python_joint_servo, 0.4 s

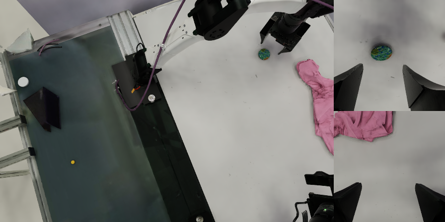R joints 18 62 56 -30 11 24, 312 -226 214, 82 6 -57, -10 -97 -23, 88. L joints -8 135 121 -65 -4 -37, 472 233 63, 21 6 -98, 49 -87 5, 66. Camera -28 -3 814, 8 19 -98, 93 -37 0
right.servo_j([0.322, 1.084, 0.969, -0.521, 0.199, 0.427])
right.gripper.move(0.088)
left.servo_j([-0.143, 2.358, 2.107, -1.130, -0.075, -0.651])
left.gripper.move(0.066)

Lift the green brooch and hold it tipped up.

left.servo_j([-0.145, 2.458, 2.253, -1.259, -0.099, -0.681])
